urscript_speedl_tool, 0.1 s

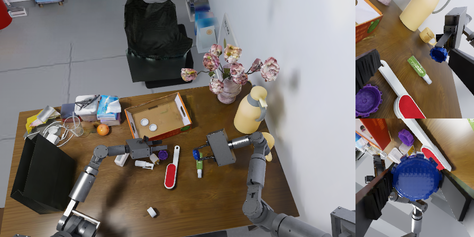R 78 1255 506, -88 47 -7, 37 57 -73, 52. L -104 1233 549, 93 27 25, 37 -68 -64, 78. Camera 1381, -2 87 49, 100 2 0

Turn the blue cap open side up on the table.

speedl(in_tool([-0.100, -0.047, 0.087, 0.72, -0.84, 0.01]), a=5) # right
rq_move(147) # right
speedl(in_tool([-0.114, 0.162, 0.055, -0.85, 0.14, -0.15]), a=5) # left
rq_move(45) # left
